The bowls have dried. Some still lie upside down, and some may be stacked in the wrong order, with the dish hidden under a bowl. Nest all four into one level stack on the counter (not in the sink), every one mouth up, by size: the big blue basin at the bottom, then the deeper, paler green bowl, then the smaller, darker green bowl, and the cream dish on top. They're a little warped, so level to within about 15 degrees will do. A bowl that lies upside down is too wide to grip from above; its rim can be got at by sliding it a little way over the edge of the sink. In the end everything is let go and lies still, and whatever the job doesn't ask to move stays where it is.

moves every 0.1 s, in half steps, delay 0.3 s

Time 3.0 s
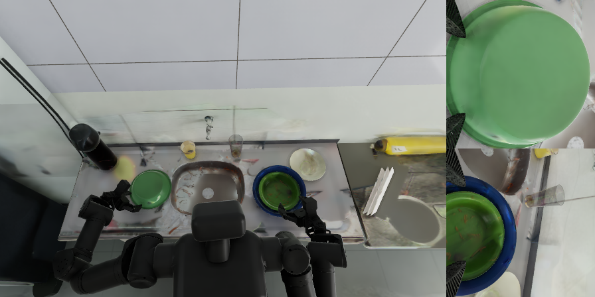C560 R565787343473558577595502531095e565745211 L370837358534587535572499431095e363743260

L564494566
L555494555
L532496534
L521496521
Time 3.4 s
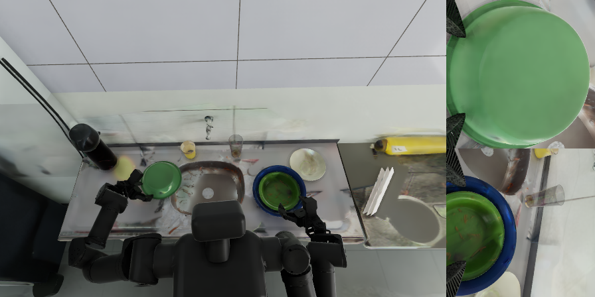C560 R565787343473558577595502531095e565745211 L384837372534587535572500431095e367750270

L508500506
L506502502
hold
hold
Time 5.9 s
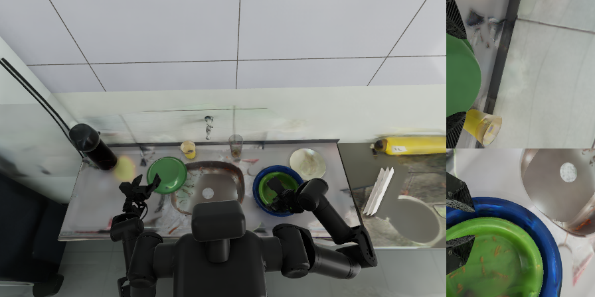C560 R548811343479595525577500564034e606746274 L391804387510526596594465499092e410777243

R495502510e504476532 L564506470518460437500
R498500506e513466519 L570510466516462439500e518490475
R508498502 L578528463512462439500e513496491
L581544461510462438500
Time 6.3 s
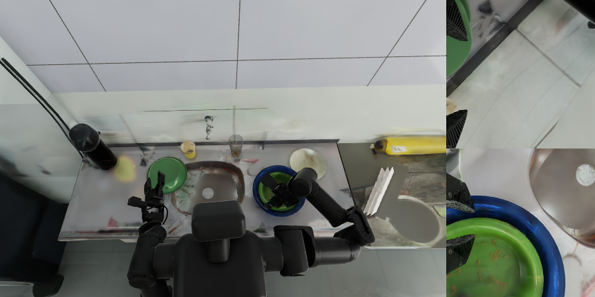C560 R547814344484597516572500569033e607741288 L397799384483506598568428516089e428778238

L582566463508466442500
Re511464511 L578582465503466446500e513518557
Re515456513 L568592470501470456500e506520568
R508498500 L563586482502476464500
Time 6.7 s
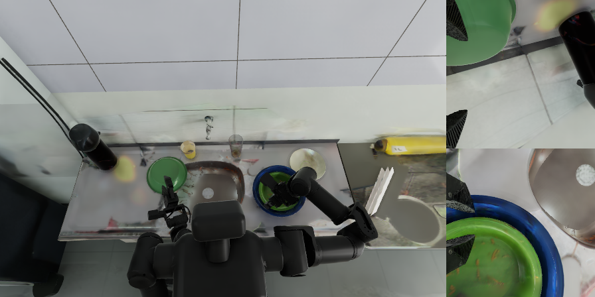C560 R547814345484597516572500569033e609737289 L408805376456510589524406523089e433778238

L543562489501484476500
Re508472508 L530536496501490486500
Re509468509 L510514499500496494500e493504522
R506500498 L504500504
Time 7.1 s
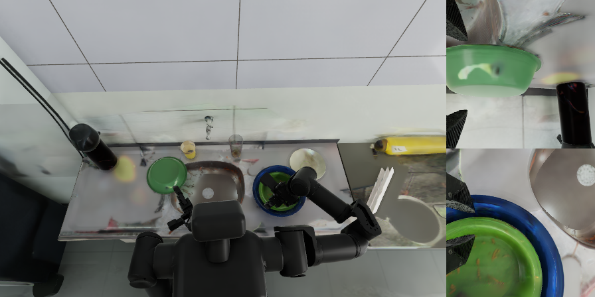C560 R547814345485597516572499570033e610733290 L420824369443526578489403523089e435781249

L496496502
hold
hold
hold
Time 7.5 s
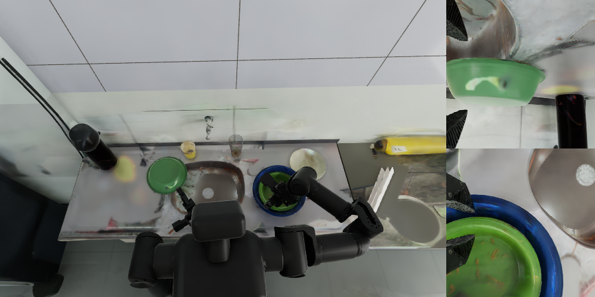C560 R547814345485597517572500570033e611730291 L422827368442528577484404523089e435782253

hold
hold
hold
hold
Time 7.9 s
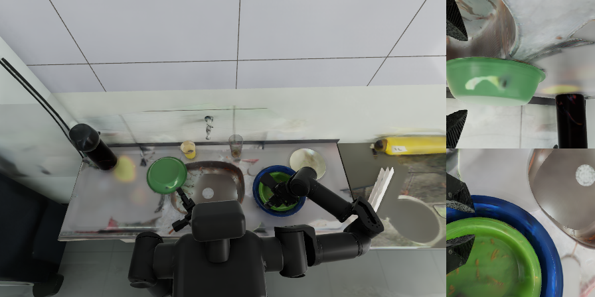C560 R547814345484597516572500570033e611729291 L422827368442528577484404523089e435782253

R500504502496500502500 L496508506
R498508502492500504500 L489512513
R498518506482500507505 L474516530
R494526508473500510505e479518541 L463516544e471506546
R491530515475502513507e479512545 L457510549e463506554
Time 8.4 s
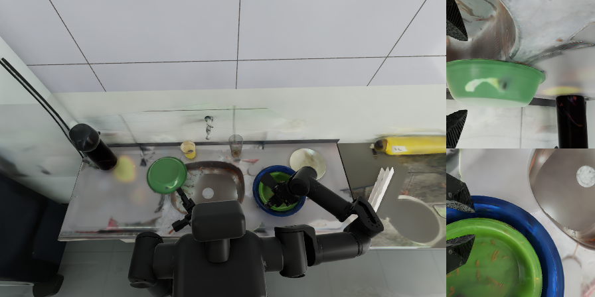C560 R547814345484598514572502570033e611730292 L422828369442528577483404523089e434782254

R497530518477500509505 L463496556
R497532512486500505500 L473488544
R492532508492500504500 L474482532502498500500
R496530500e499490512 L485466517506498502491
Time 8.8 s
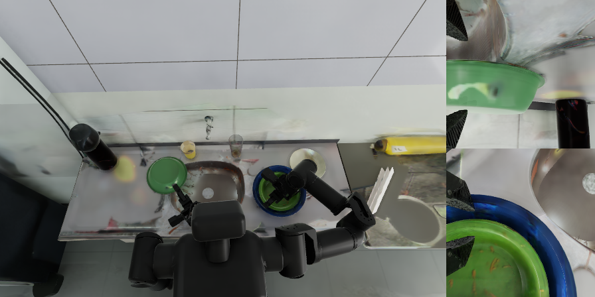C560 R547820345477597497571519568038e607733298 L416832376442529576483404523089e430783260

R498528500e504486508 L493450510508500504491e475500513
R506522498 L502444500508500506481e476500507
R504518502 L508432500511502509485
R504512502 L510428503513502509474
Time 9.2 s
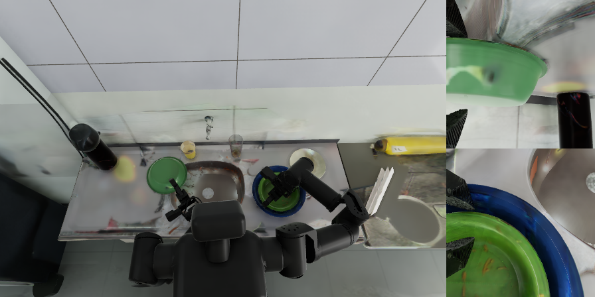C560 R546826346475596492570524567040e605735302 L412827381441527576484404521086e428783264

R502510500 L502430502513500509480
R500506498500500500481e504486504 L495432510513500509468
R498502496500500500481e506484504 L491430517513502511476
R502502494500500498469 L487436523513502511466e502500502
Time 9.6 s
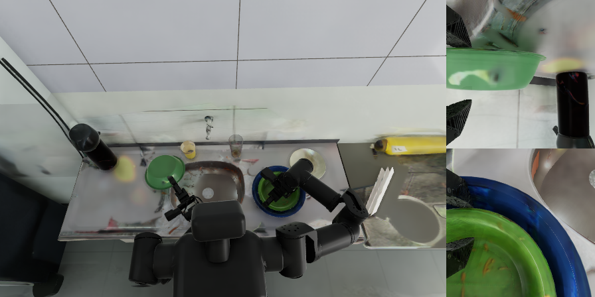C560 R546829347475596492570524567040e605734302 L412814381440518578490402514063e424783265

R502502492498500498472 L484444525513500509475e508500502
R500502492498500500466 L479464521510498505474
R500502494498500500466 L480464525508498506484
R500498494502500496467 L481464523506500504484
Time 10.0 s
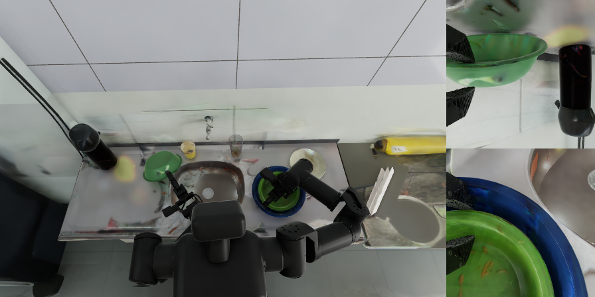C560 R545829347474596492570524567035e606732303 L410801384440506580497400505028e422783266

R500492494506500492490e506486502 L485468519504500502488
R500482494513500487490e506482500 L494456508502500500489
R500474494517500481470 L502444498500500500490
R500468496521496477473 L513434489502500500491e505502490
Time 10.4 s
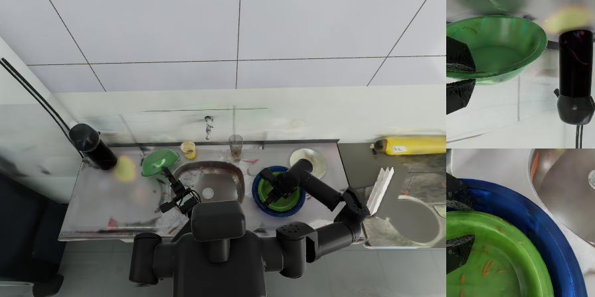C560 R545828346476597494571521567032e606732303 L407795388440501580500400500012e421783268

R500466496524494475477 L517426485e517504481
R502462492526492476479 L511452483
R502458492528490476481 L505468488
R507446490525484477483 L502482496
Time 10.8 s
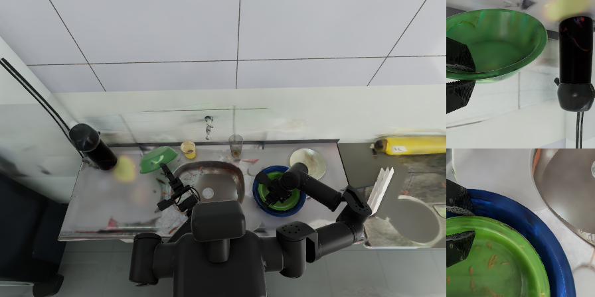C560 R546823346491599507572501570021e607730303 L408784387440500580500400500010e419782269

R507436488521482481485 L500490500
R510428493517482487485 L500494500
R510426493510482493485 L500494500e508502492
R512442501506486496490e512456499 L500494500e510502493
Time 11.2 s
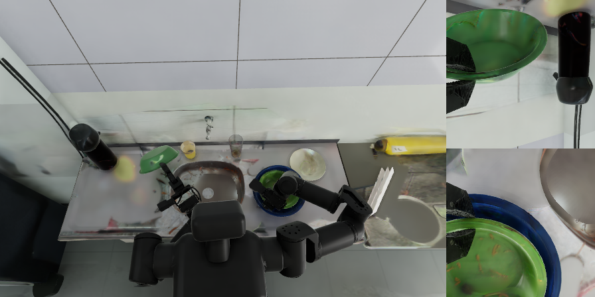C560 R547813344506597525564477573016e607728303 L409779385440501580499400501010e421783267

R508458506504492498490e510462499
R508476506
R504490506
hold
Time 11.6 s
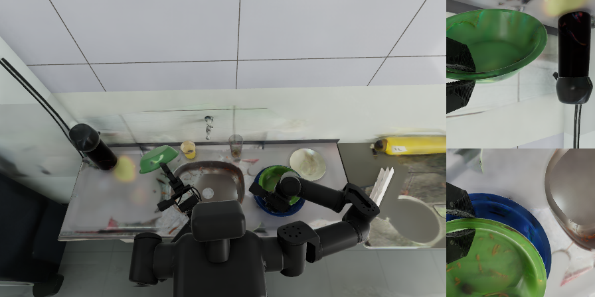C560 R549802342507595531555470578016e609722302 L409778385439501580499400500010e422783267

hold
hold
hold
R508498508500502500490 L511498491499504510491
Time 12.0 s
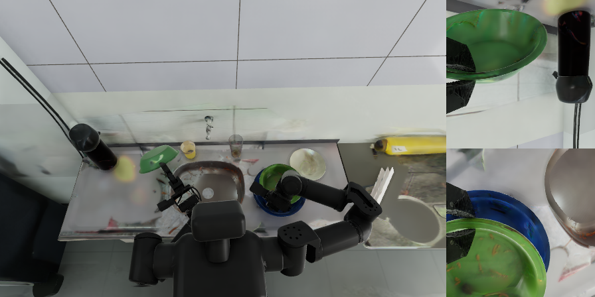C560 R549800342508594532554469578016e610720302 L409778385439500579499400500010e421783266

R515494519502504500490 L521496481499510518491
R538490542504510498490 L549498459498520534491
R553486557506516498490 L568494438499526550491
R566488570508520498490 L585502425496532558491
R572492570508522498490 L589504421496536564491e445472409
R578498565506524498490 L593504419496538564491e441464414
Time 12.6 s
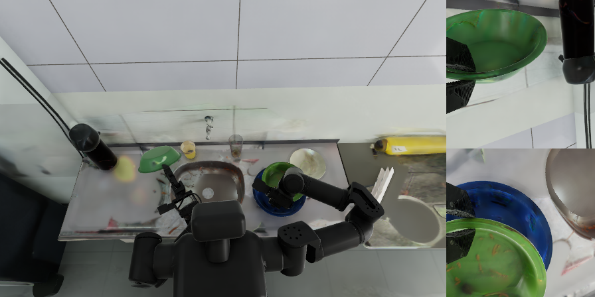C560 R554799347509594532557468576016e610718301 L415774380448488584518402498010e417782260

R579504559504526500490 L587506417498536562491
R583504551502528500490 L589504419500538562491
R587504545500530500490 L593504421502540562491
R592502538500532502490 L591504427504540560491
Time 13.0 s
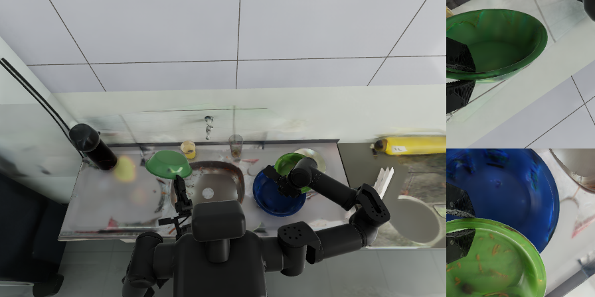C560 R568798361515592535567465565016e612716298 L435772364480471594558420487010e405776245

R594500534500534502490 L588504433506542558491e429446482
R599502526498536502490 L590504437509542557491e432446492
R597508520498538502490 L588504441509542557491
R595506516498536502490 L589504449513544557491
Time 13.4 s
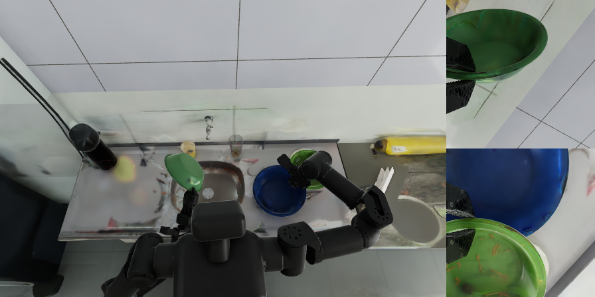C560 R585799369521593531579465550016e613714297 L456772349523468592580453463010e390766239

R589506511496534504490 L591502453517546555491
R566502508496524502490 L592504464519544553491e460470538
R540500508498516502490 L590504471521544553491e474482538
R514500507500508502490 L587506481523542551491
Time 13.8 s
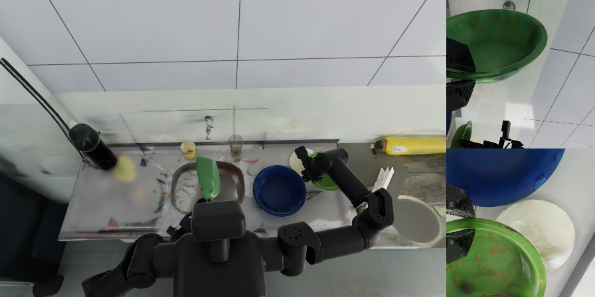C560 R604800372526594523590468529016e613714296 L475774337562480576576490435010e377756241

R504500504 L587506491527542550491
R498500504 L588510499529540550491
L590510509531538548491
L589514519533538548491
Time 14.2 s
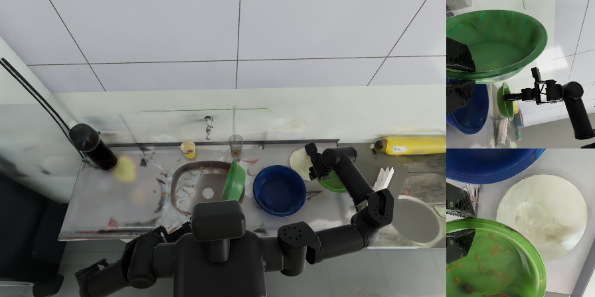C560 R611801373527594519593469521016e613714297 L495779330587502549547527416010e372754250

Re502488500 L590518528535536548491
Re502488500 L590520538537532548491e591560616
R502494500 L592528542539530550491e603544626
L589534547539528552491
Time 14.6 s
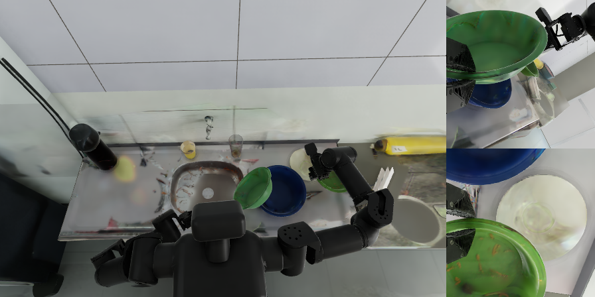C560 R611801373527594519593469521016e613714298 L512786331592530526506555417010e381764266

R500504494 L589538551539526554491
R500504496 L585538555537522552491
L579540553537518550491
L556530539528512538491
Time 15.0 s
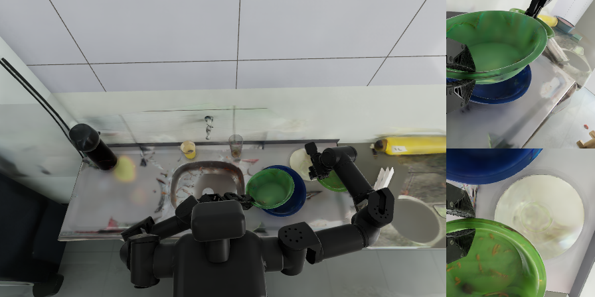C560 R611800374527594519593469521016e613713298 L528794340579558520465569437010e400772290

L539520524517508523491
L517512513507504510491
L506504504
hold
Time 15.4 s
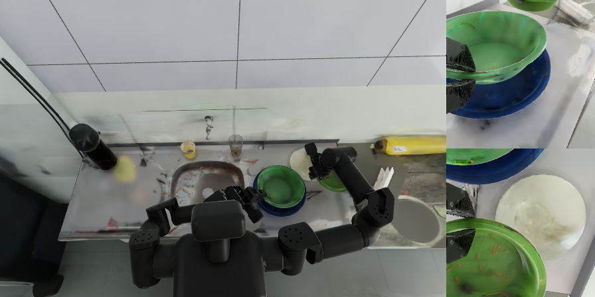C560 R611800374527594519593469521016e613713298 L541801349561575527439566456010e420768309

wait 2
L500508498
L502512498
L502532496502500500491
L500550496
